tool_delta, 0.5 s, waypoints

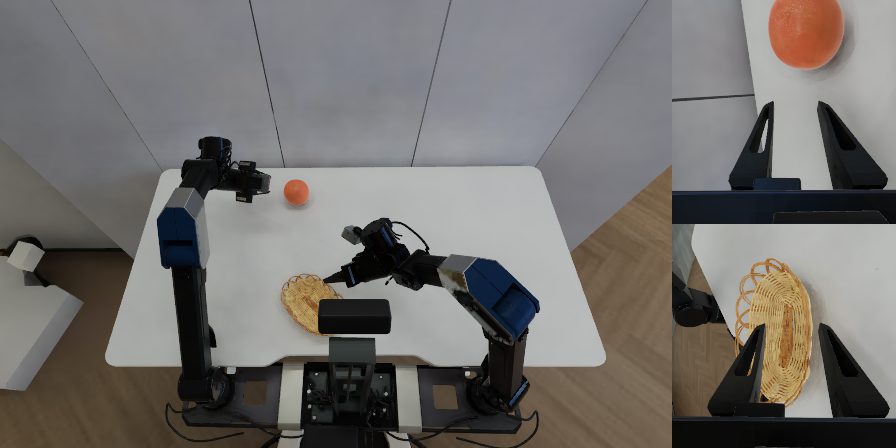R -21 838 355, -81 58 3, 50 66 56, 44. L -210 837 637, 58 70 41, -13 58 -81, 38. Camera 925, -1 86 52, 100 2 0

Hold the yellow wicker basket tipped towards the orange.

R499502508501499500499 L493501506499500501499
